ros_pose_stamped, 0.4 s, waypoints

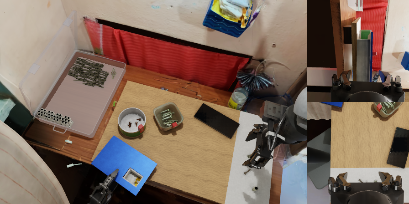R 288 -301 183, 9 15 -99, 84 -54 -1, 79. L 363 81 52, 65 -76 0, 0 0 100, 71. Camera 123 27 896, 49 -14 -86, -27 -96 0
right_pose: {position: {x: 0.2883, y: -0.3006, z: 0.1828}, orientation: {x: -0.875, y: -0.477, z: -0.074, w: 0.043}}
right_gripper: {position: 0.0794}
left_pose: {position: {x: 0.3634, y: 0.0813, z: 0.0521}, orientation: {x: 0.662, y: 0.247, z: 0.244, w: 0.664}}
left_gripper: {position: 0.0711}

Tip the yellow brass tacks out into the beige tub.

right_pose: {position: {x: 0.2884, y: -0.3004, z: 0.1828}, orientation: {x: -0.875, y: -0.477, z: -0.074, w: 0.043}}
right_gripper: {position: 0.0803}
left_pose: {position: {x: 0.3666, y: 0.0798, z: 0.0503}, orientation: {x: 0.661, y: 0.247, z: 0.246, w: 0.664}}
left_gripper: {position: 0.0682}
